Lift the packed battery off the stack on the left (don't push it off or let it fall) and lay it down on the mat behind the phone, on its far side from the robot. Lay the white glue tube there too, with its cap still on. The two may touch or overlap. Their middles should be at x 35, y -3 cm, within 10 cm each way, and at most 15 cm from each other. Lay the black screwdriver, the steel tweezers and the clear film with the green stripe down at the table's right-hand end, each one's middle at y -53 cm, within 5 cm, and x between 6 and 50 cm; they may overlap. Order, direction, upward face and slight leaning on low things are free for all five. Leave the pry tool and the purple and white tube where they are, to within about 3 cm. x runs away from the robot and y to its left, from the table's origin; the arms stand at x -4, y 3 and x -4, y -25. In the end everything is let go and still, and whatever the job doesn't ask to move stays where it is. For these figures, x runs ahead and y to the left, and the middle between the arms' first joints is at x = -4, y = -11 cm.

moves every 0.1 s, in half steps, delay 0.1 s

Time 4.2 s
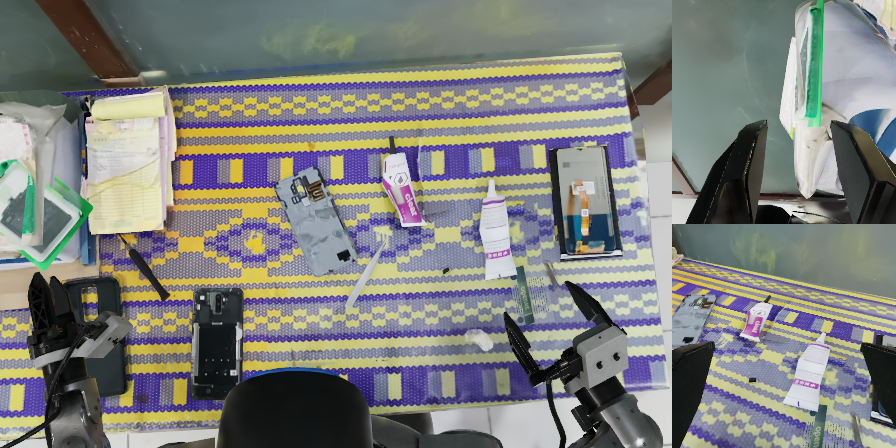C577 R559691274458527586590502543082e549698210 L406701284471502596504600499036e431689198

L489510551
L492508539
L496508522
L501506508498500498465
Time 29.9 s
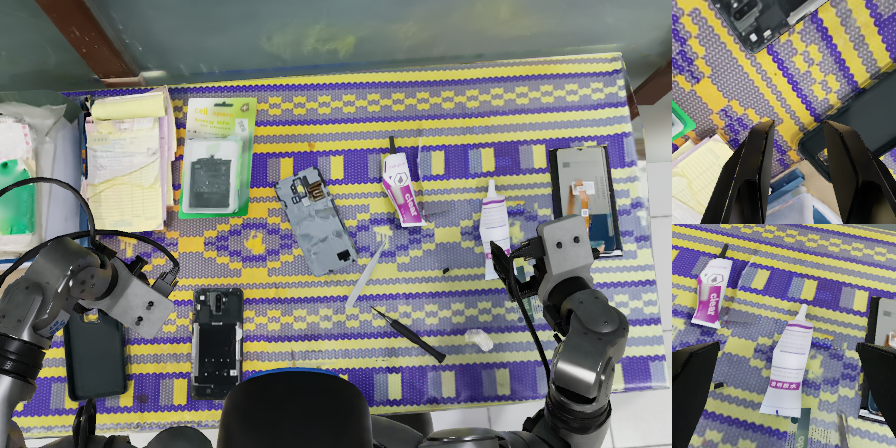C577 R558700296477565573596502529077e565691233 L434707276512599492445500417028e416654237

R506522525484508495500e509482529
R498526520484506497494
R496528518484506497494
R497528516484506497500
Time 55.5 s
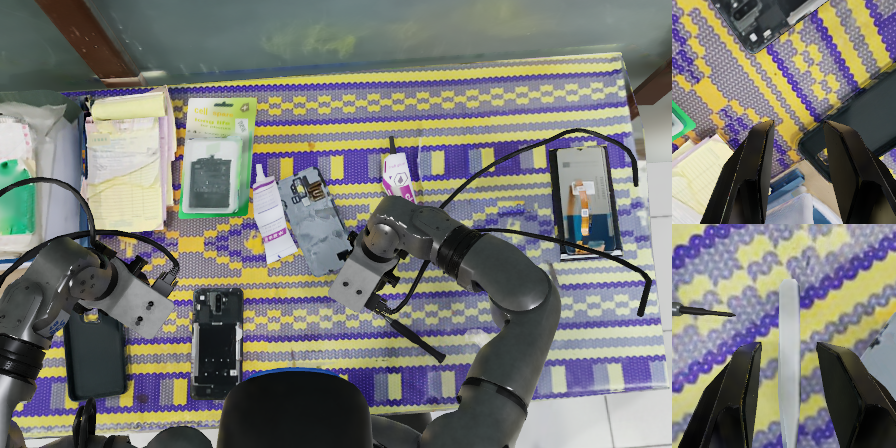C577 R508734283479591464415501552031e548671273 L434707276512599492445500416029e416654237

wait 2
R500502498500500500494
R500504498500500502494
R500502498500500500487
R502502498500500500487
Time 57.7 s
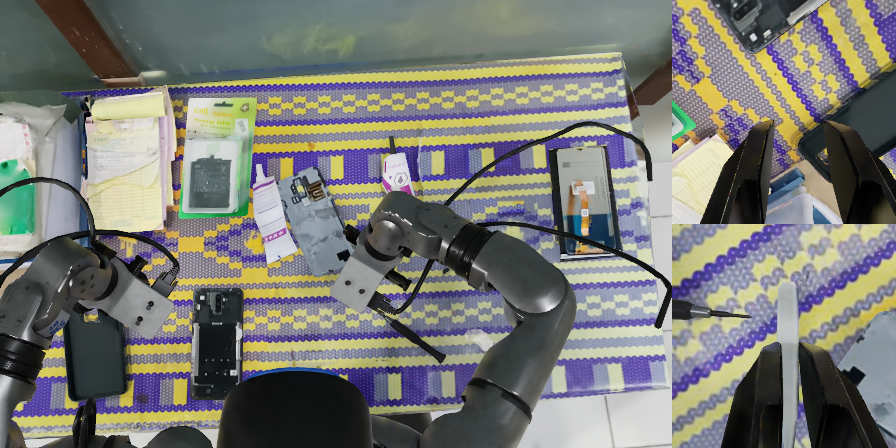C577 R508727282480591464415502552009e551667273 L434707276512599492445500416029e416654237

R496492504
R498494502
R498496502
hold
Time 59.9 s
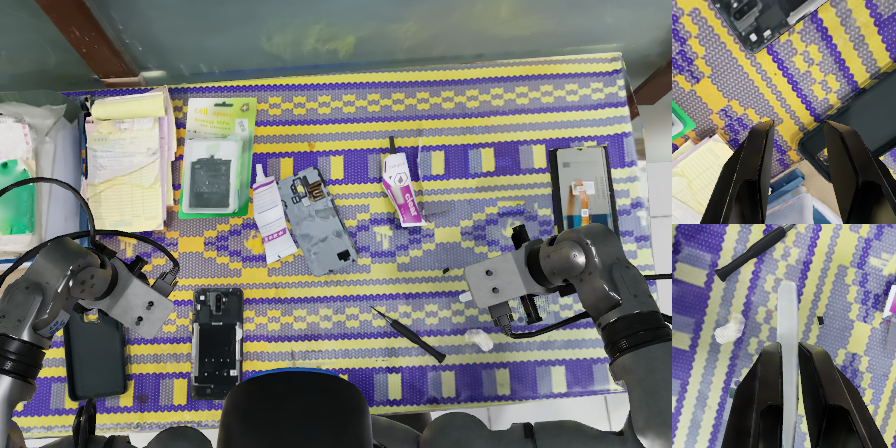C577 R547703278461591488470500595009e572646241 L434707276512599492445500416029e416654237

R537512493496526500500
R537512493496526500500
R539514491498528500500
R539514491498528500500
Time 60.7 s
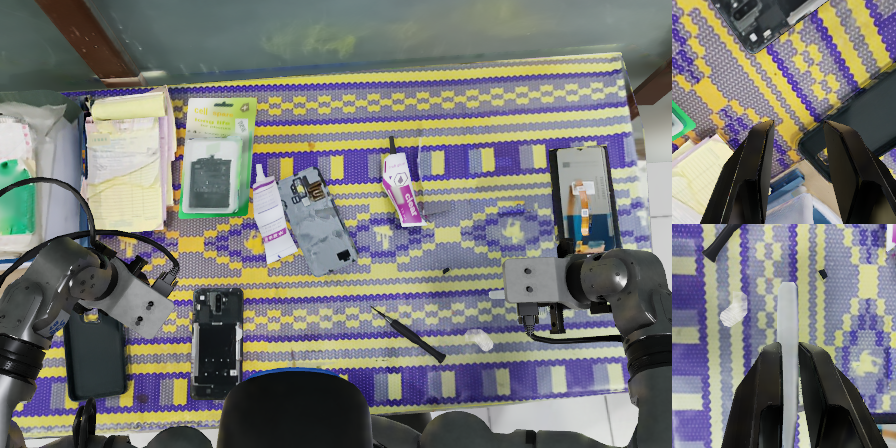C577 R558705277459591499499500600009e572644236 L434707276512599492445500416029e416654237

R539514491498528500500
R541514492498528500500
R541516490496528498500
R543516488496528498500
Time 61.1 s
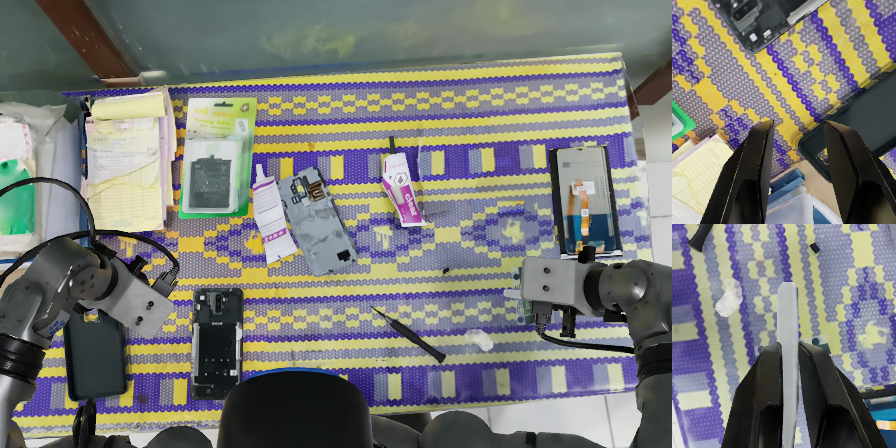C577 R563707277459591505514500599009e572643235 L434707276512599492445500416029e416654237

R541516488496528498500
R543516488496528498500
R543516488496528498500
R545518488496530498500
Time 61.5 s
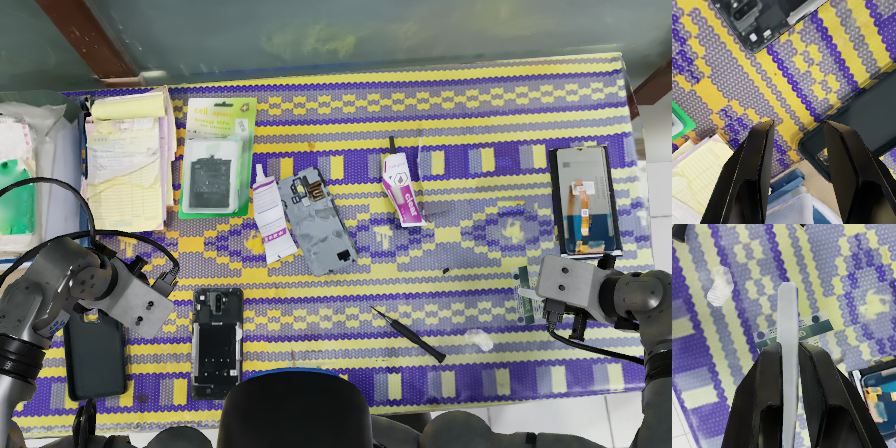C577 R568708276459591510526501597009e572643235 L434707276512599492445500416029e416654237

R541518488496528498500
R541518486496528498500
R541520486496528498500
R543520486496528498500
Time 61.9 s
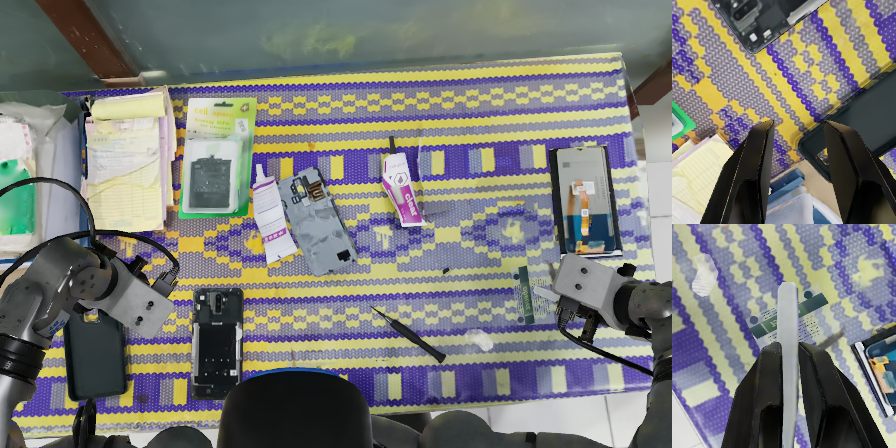C577 R573710276461591516540501592009e572644235 L434707276512599492445500416029e416654237

R541520486496528498500
R544518484496528498500
R544520484494528495500
R546522484494528495500
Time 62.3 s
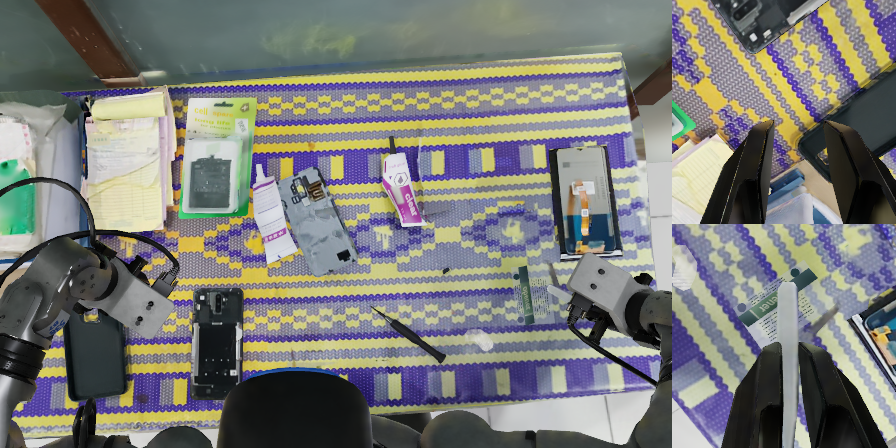C577 R578713275464591522554501584009e572645236 L434707276512599492445500416029e416654237

R544520482494528495500
R546520480494530495500
R546522482494530495500
R546524480494530497500
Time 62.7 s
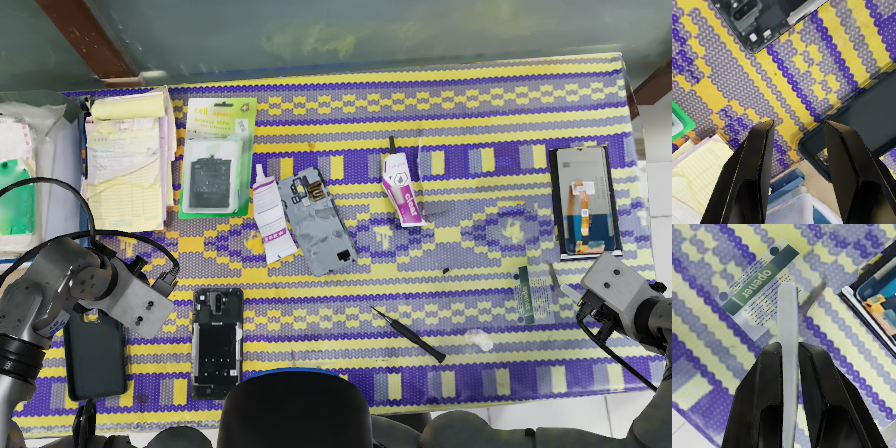C577 R582715275467591526564501577009e573646236 L434707276512599492445500416029e416654237

R546522480494528495500
R546520480496528496500
R546520480496528496500
R548522478494530495500
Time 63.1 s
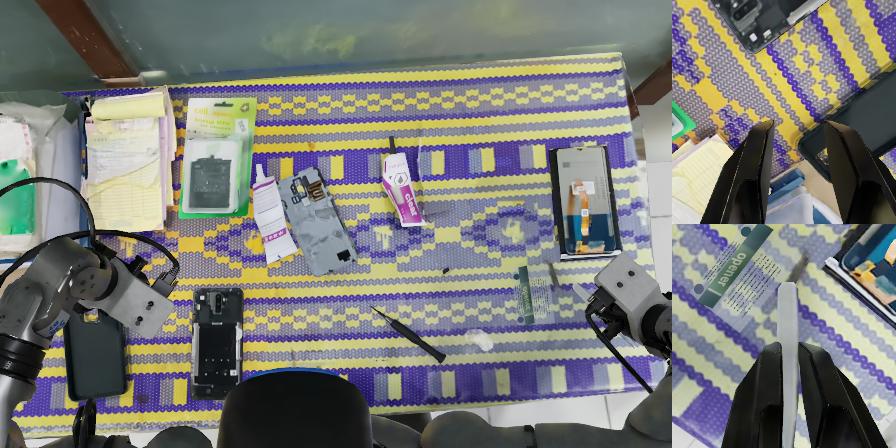C577 R588719275471590531576502565009e573649238 L434707276512599492445500416029e416654237

R548520478495528493500
R548520478495528493500
R548520476493528493500
R546520476493528493500
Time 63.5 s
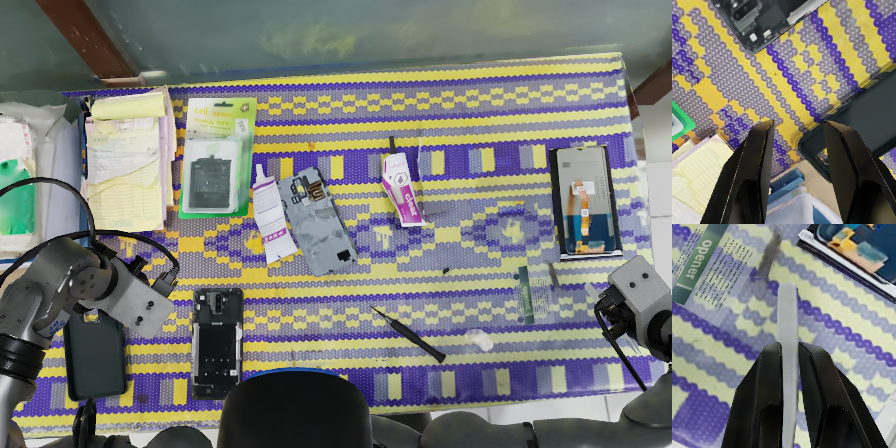C577 R592722274475590535584503554009e574652240 L434707276512599492445500416029e416654237

R546520474493528493500
R538514475495520493500
R538512475495518493500
R538512475493518493500
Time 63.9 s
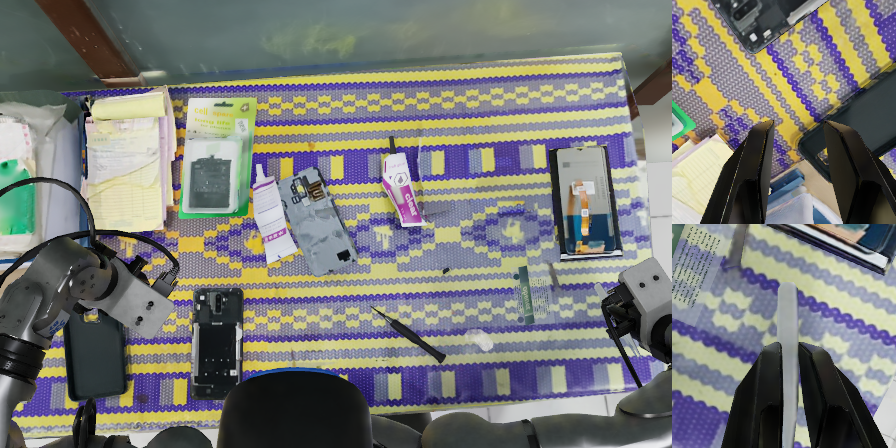C577 R596725274479590537590503543009e574654241 L434707276512599492445500416029e416654237

R538514475493518493500
R537514473493518493500e503514488
R537512473493518493500e503512486
R531506485497514494500
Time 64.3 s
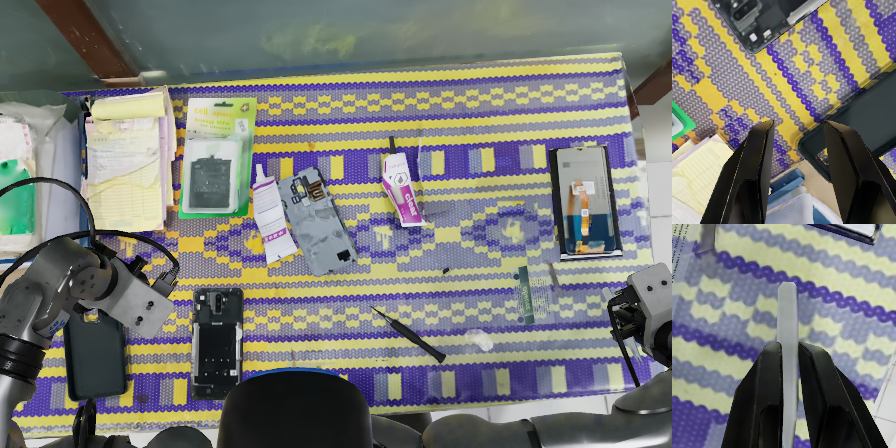C577 R599728272483591537594504534009e574657241 L434707276512599492445500416029e416654237

R527502494499510494500
R527504484495510492500
R526506480493508491500
R524508478493506493500
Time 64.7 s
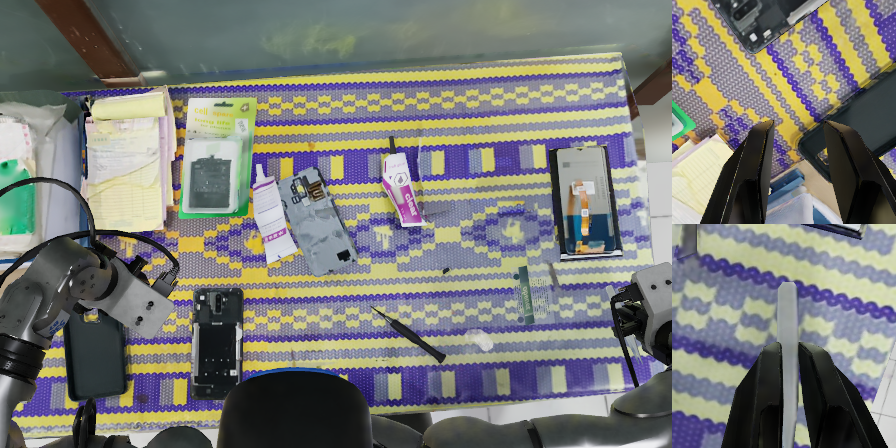C577 R600729273484590539595504530009e574659240 L434707276512599492445500416029e416654237

R522510478495504493500
R522510478495504493500
R520510478495504493500
R520510480495502492500
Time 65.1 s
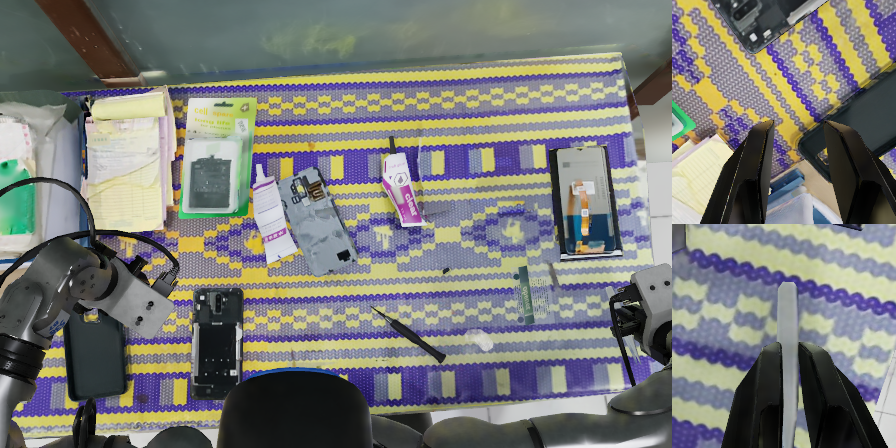C577 R600731273485591540596503529009e574660241 L434707276512599492445500416029e416654237

R522510478493502491500
R522508478493502493500
R522508476493504493500
R522508476493504491500
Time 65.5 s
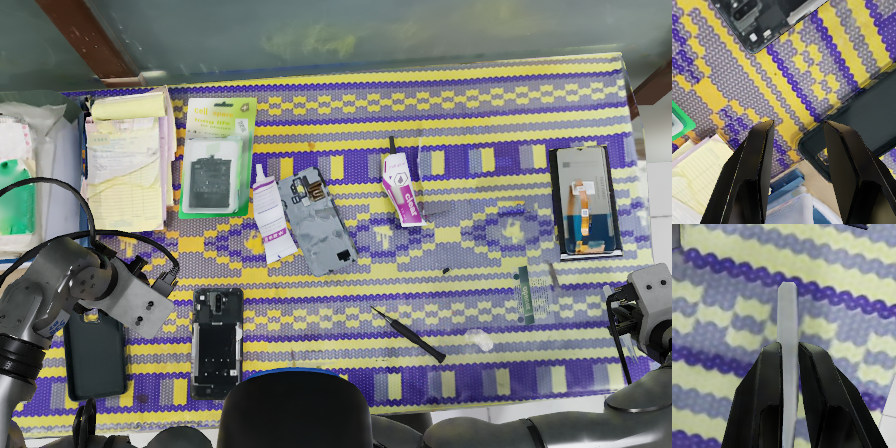C577 R600732274485590540596503529009e574662241 L434707276512599492445500416029e416654237

R520506476493502493500
R520504476493502493516
R522502476493502493516
R520500476493502493510
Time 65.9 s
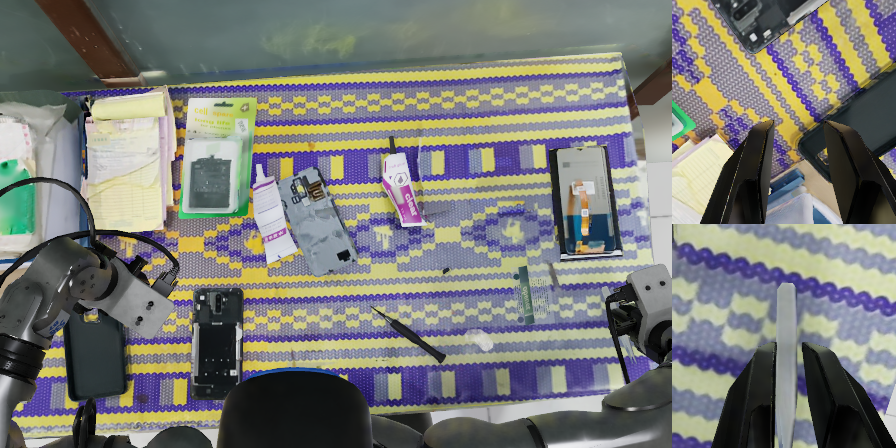C577 R601733274485591540596503529018e574663241 L434707276512599492445500416029e416654237

R520500476493502493500e503500486
R518500476493502493500
R515496487497502494500
R508498495
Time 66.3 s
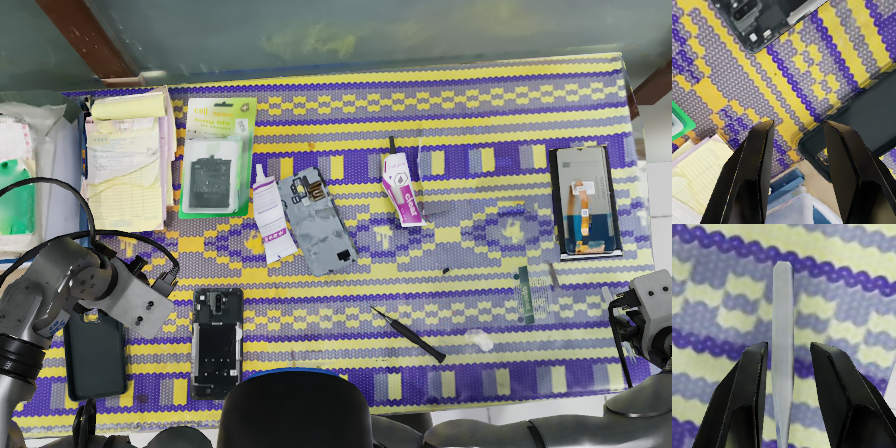C577 R602734271486592538596503528024e574664240 L434707276512599492445500416029e416654237

R507502491
R503502492
R502500496
hold
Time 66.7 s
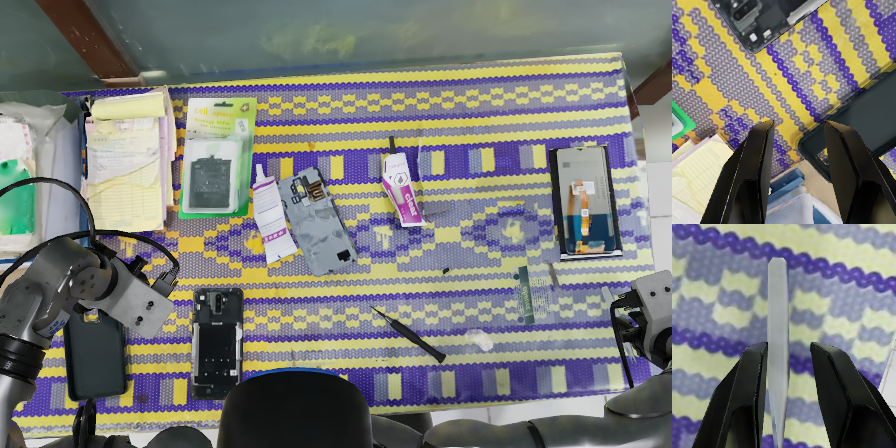C577 R603733271488592538596502528024e574663240 L434707276512599492445500416029e416654237

hold
hold
R494474499
R486448503
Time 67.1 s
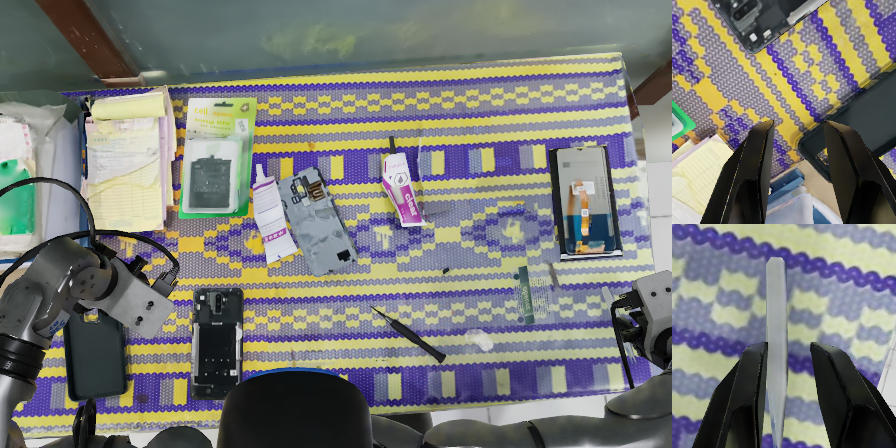C577 R603733271488592538596501527024e574663240 L434707276512599492445500416029e416654237

R451440510500504502519
R416450515498508504519
R402460515497512506529
R402468513495512506520
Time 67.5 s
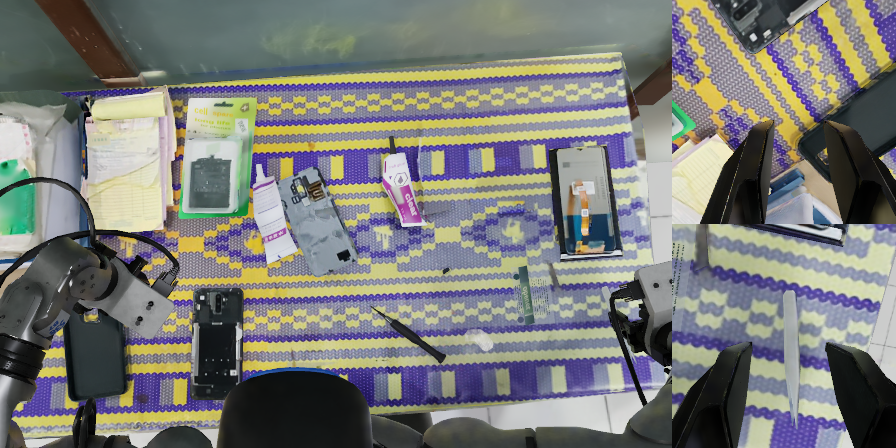C577 R597720273493592539597498522046e573648237 L434707276512599492445500416029e416654237

R423488511497510506528
R441502511499506506520
R453512512499504506510
R461508515502504502500
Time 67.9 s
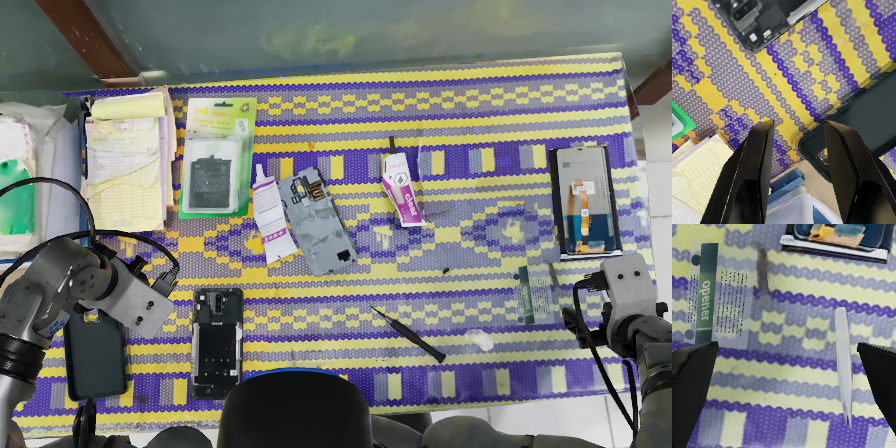C577 R585718274494593537599500517078e571641234 L434707276512599492445500416029e416654237

R463508513
R463506511502502504500
R469506511502502504500
R471506511502502502500
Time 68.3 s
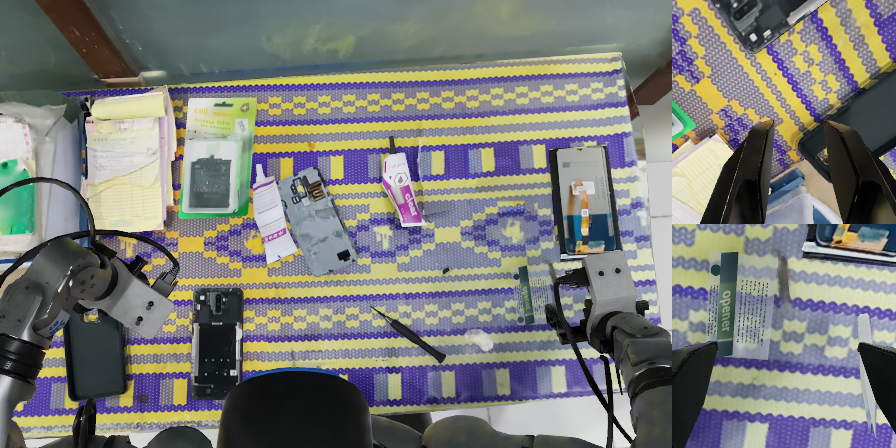C577 R581719275495593537599499515078e571641234 L434707276512599492445500416029e416654237

R473510512502502502500
R473510512
R475510512502502504500
R477508510
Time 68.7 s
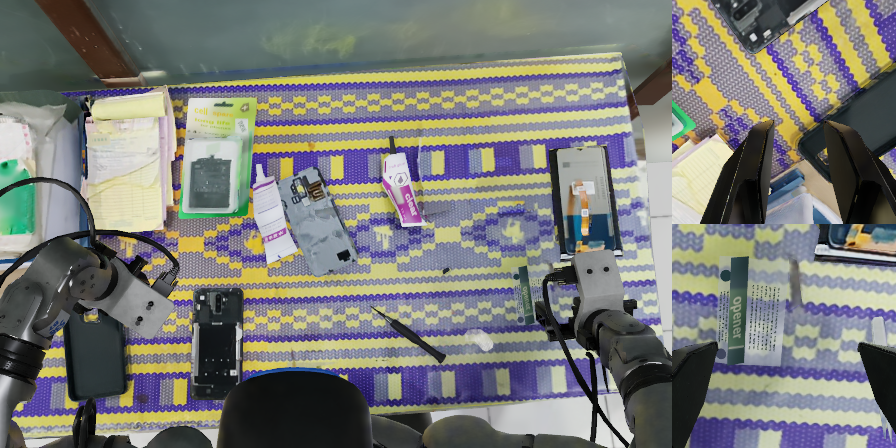C577 R578721275497593537599499512078e571641234 L434707276512599492445500416029e416654237

R477508510
R477508510
R477506510
R479506510504500504500
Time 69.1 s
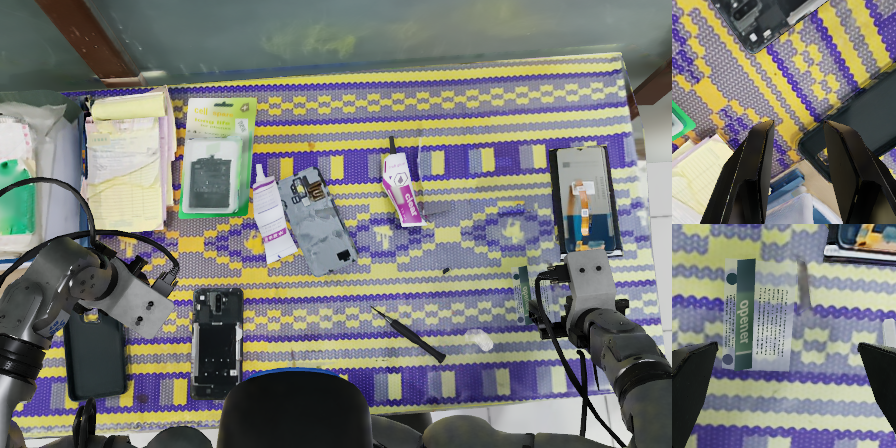C577 R576722276497593537599499511078e571642235 L434707276512599492445500416029e416654237

R479506510
R477506510
R479508508502500504500
R479508508
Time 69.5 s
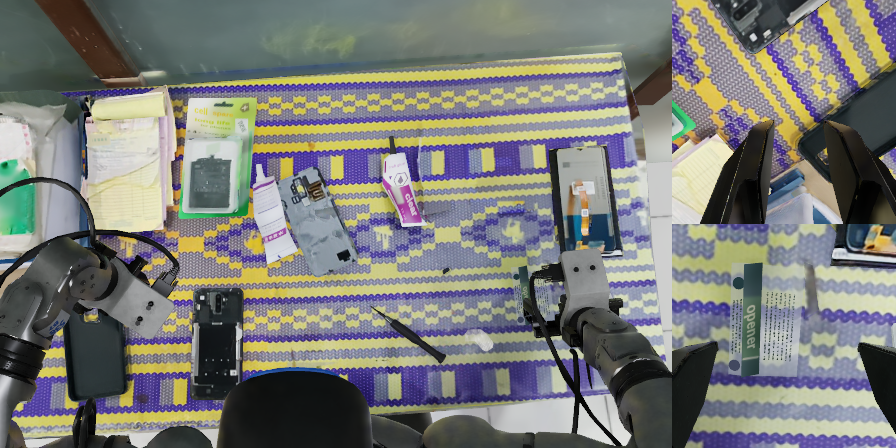C577 R575723276497592538599499510078e571643235 L434707276512599492445500416029e416654237

R479506508
R479506508502500504500
R477506508
R479504508
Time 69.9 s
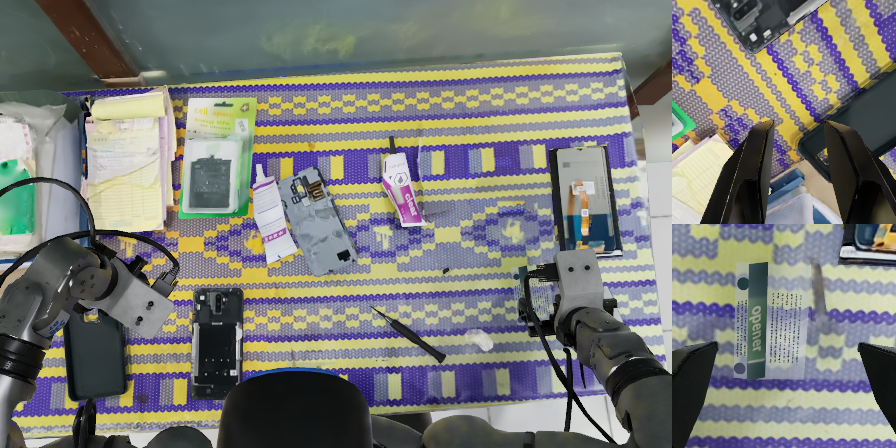C577 R574725276498593538600499509078e572644236 L434707276512599492445499416029e416654237

R481502508
R483500509
R485500509
R485500509
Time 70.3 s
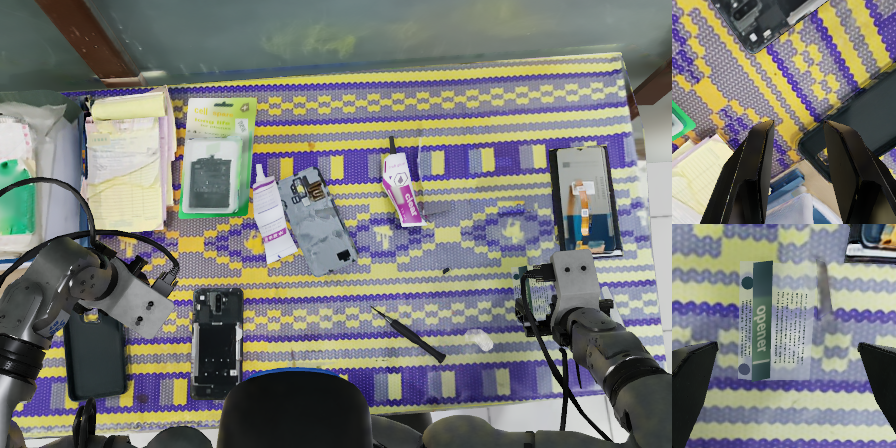C577 R573725276498593537600499509078e572644236 L434707276512599492445499416029e416654237

R485498509
R489498507
R493500505
hold
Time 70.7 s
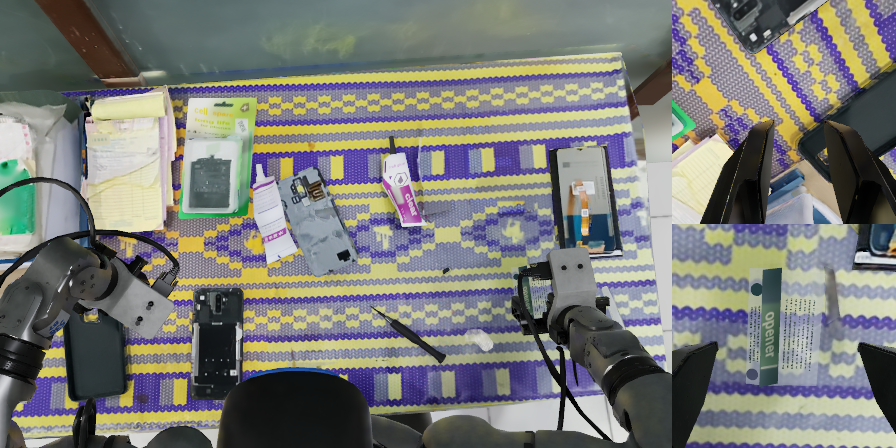C577 R571725277496592538600500509078e572644236 L434707276512599492445500416029e416654237

hold
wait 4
R500508500500502500500
R500514500500504500500
R502518498500506498500
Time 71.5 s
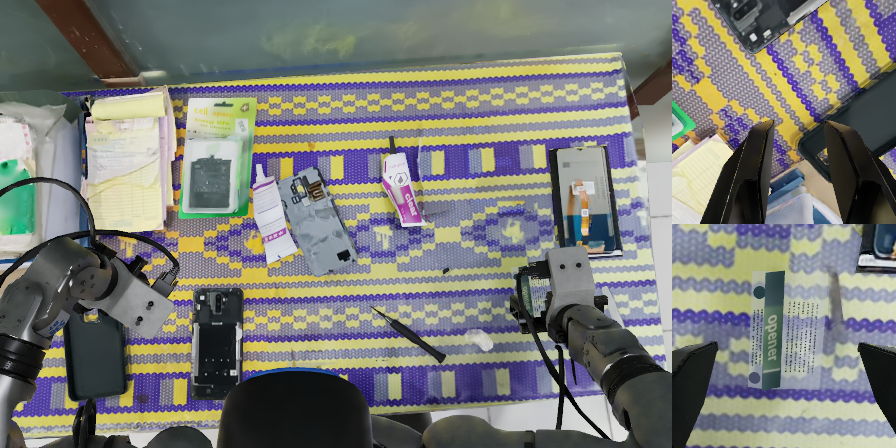C577 R571726278496592539600501509078e572645237 L434707276512599492445500416029e416654237

R505518494498506498500
R505518494
R505516494498504498500
R505514494500504498500
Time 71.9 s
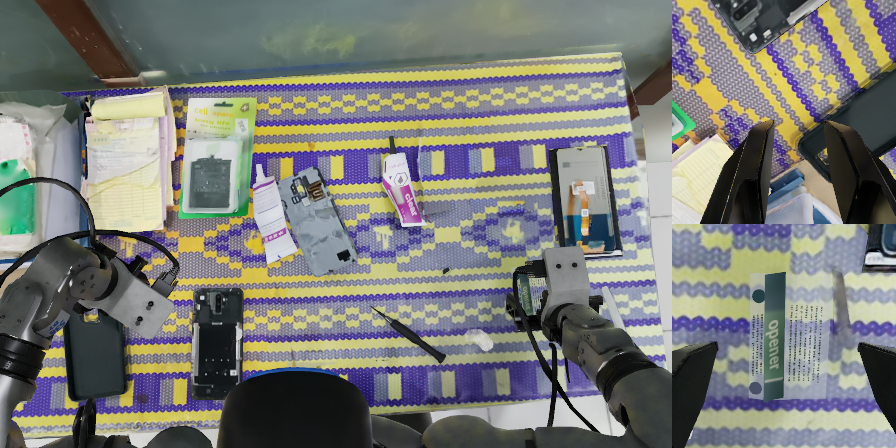C577 R570728278497592539600500507078e573647237 L434707276512599492445499416029e416654237

R505512494
R503512494
R503514494
R503514492
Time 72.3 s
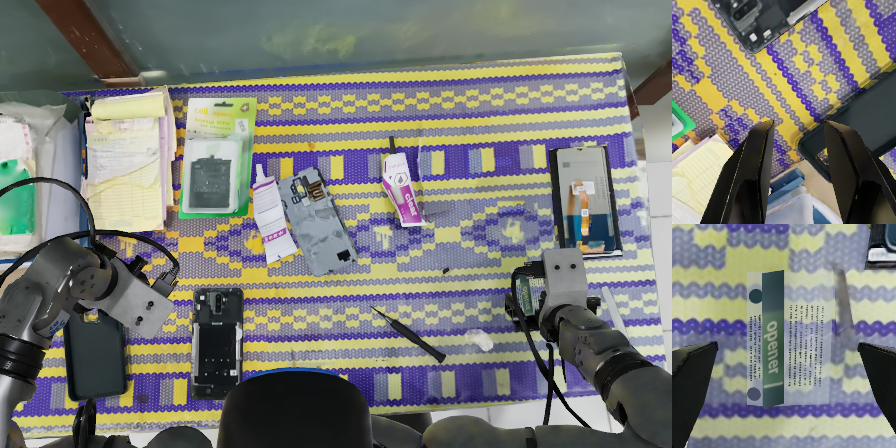C577 R571730279497592540600500506078e573649238 L434707276512599492445499416029e416654237

R505514492
R505512494
R505512494
R505514494
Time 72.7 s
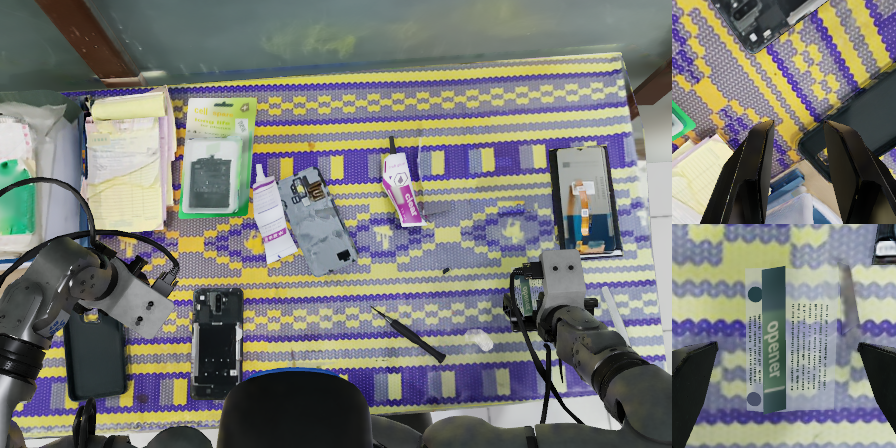C577 R570732279497592540600501505078e573650239 L434707276512599492445499416029e416654237

R505510492
R505510492
R505510492
R505510494
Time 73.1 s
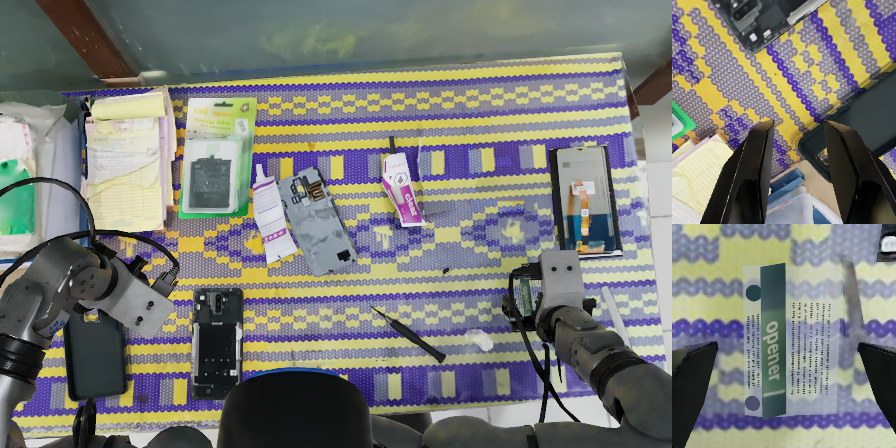C577 R571733278497592540600501505078e574651239 L434707276512599492445499416029e416654237

R503506494
R503504492
R503504492
R501504492
R501504492
R501504492
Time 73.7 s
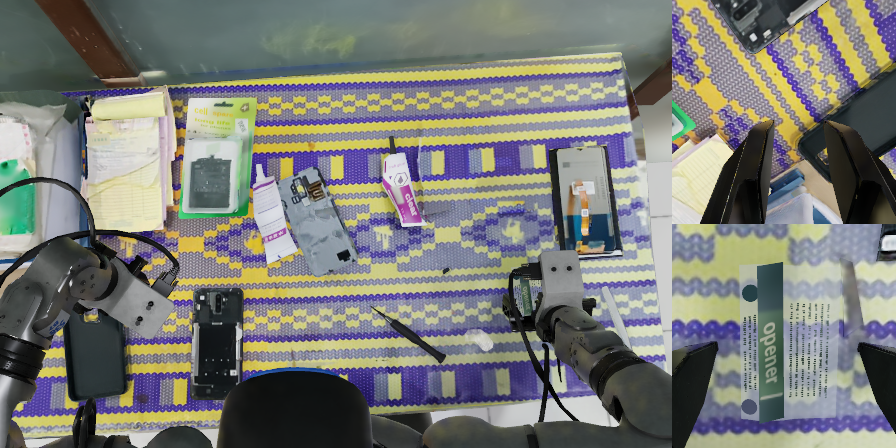C577 R571734279498591540600500505078e574652239 L434707276512599492445499416029e416654237

R501504492
R501504494
R501504494496500500495
R501504494496500500495
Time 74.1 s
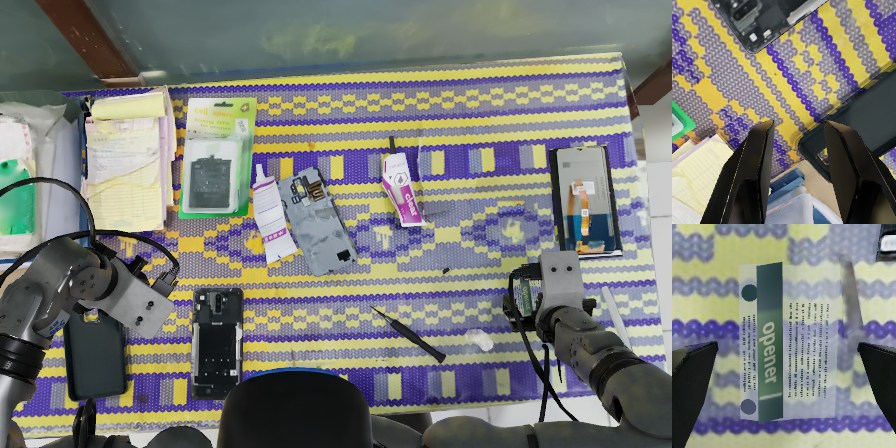C577 R571734279498591541600500505078e574652239 L434707276512599492445499416029e416654237

R501504494496500500492
R501504494498500500492
R501502494498500500492
R501502494498500500492
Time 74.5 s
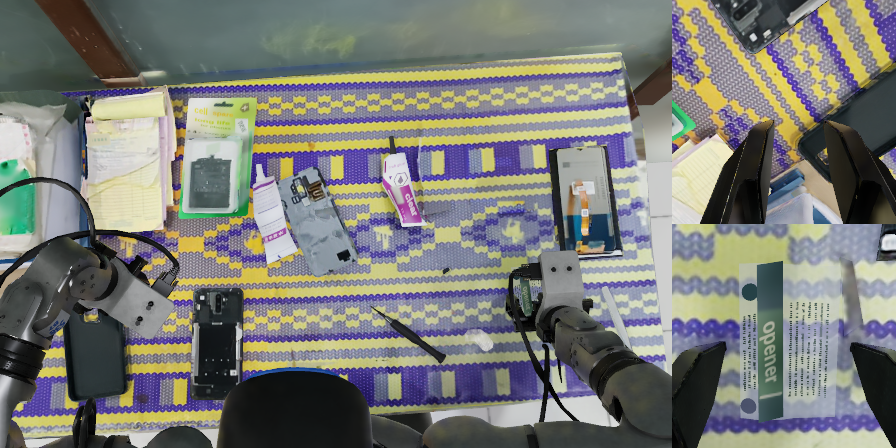C577 R571734278498591540600500505068e574652239 L434707276512599492445499416029e416654237

R501504494498500500492
R500502496498500500492
R500502496498500500492
R500502496498500500492
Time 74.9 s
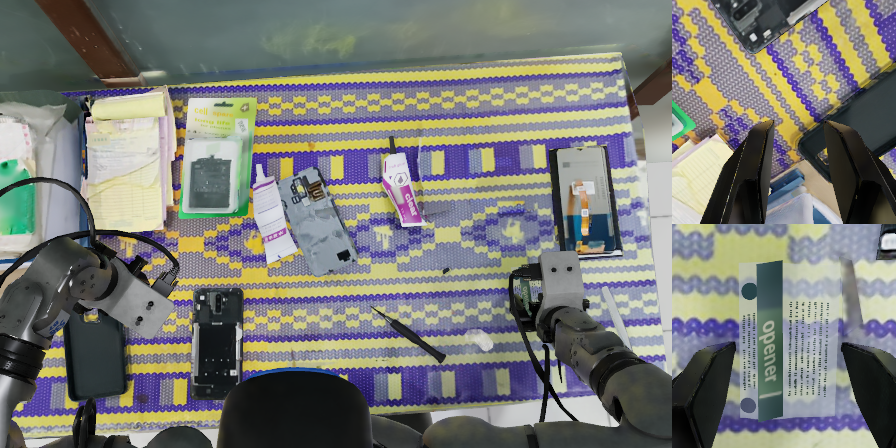C577 R571734278498591540600500505058e574652239 L434707276512599492445499416029e416654237

R500502496498500500492
R500502496498500500492
R500502498498502500492
R500502498498500500495
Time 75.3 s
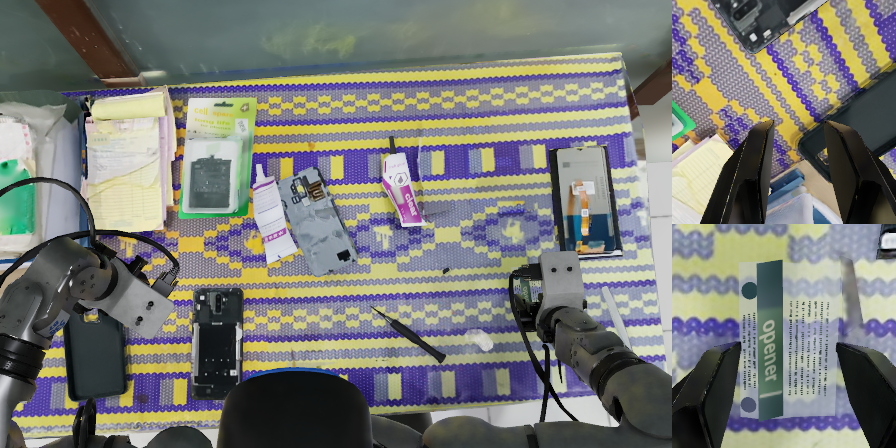C577 R571734278498592540600500505053e574652239 L434707276512599492445499416029e416654237

R500502498498500500506
R500492498
R500482498
R498458498
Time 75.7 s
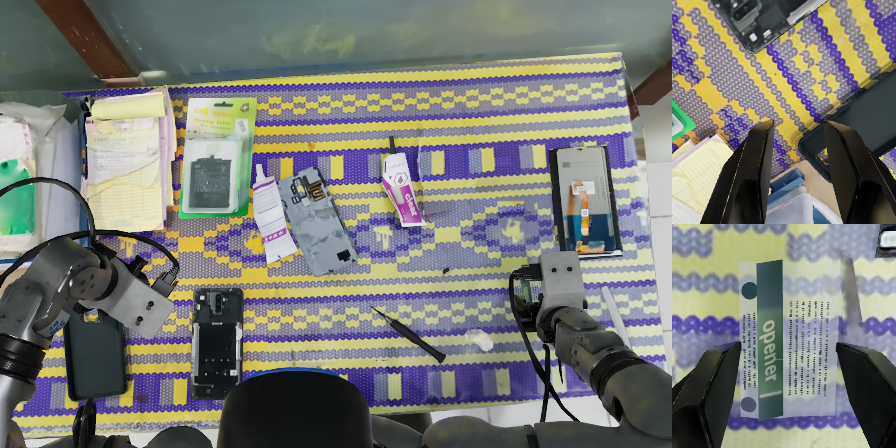C577 R571734278498592540600500505053e574652239 L434707276512599492445499416029e416654237

R497434510
R493448513506500505500
R487474511506500505500
R489490511506500505500
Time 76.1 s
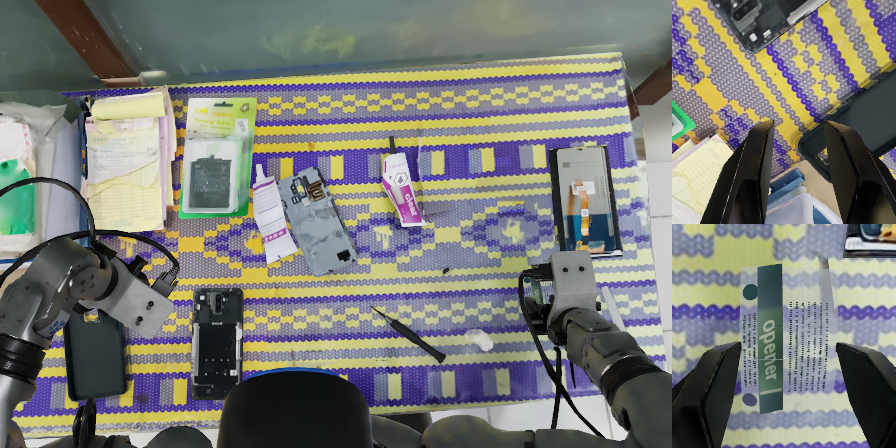C577 R572727276500593537600498505053e572645236 L434707276512599492445499416029e416654237

R495490514
R499490514
R499490514
R499492512
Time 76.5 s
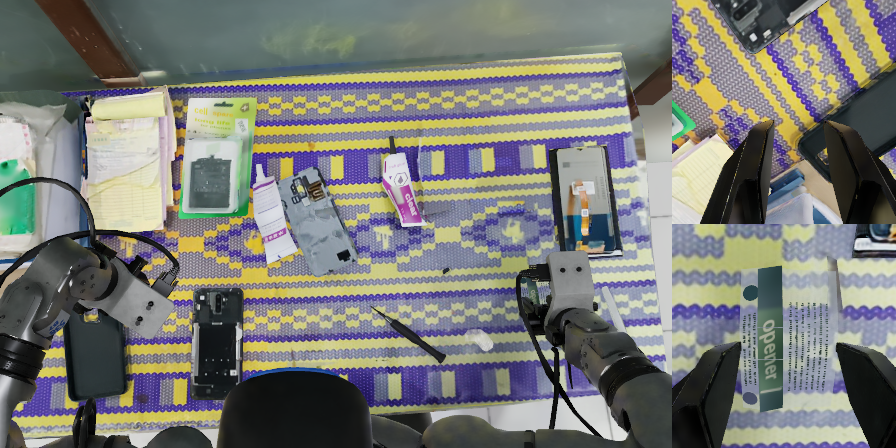C577 R572726276499593537600499505053e572645236 L434707276512599492445499416029e416654237

R499494508
R499498506
hold
hold
